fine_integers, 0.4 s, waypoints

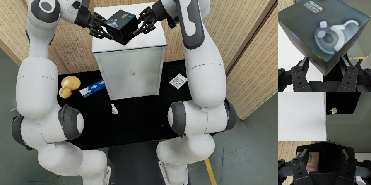R 490 -84 702, 3 80 -59, -100 3 -1, 56. L 491 37 690, -7 -79 -61, -100 6 3, 56. Camera -158 -39 1191, 52 -4 -85, -11 -99 -2
49035,-8403,70155,-16299,16743,8115,5596,49054,3704,69030,16167,-16987,7681,5612

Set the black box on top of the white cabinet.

54358,-4830,68744,-16082,16639,8504,5609,54622,3715,69027,15648,-17009,8034,5600
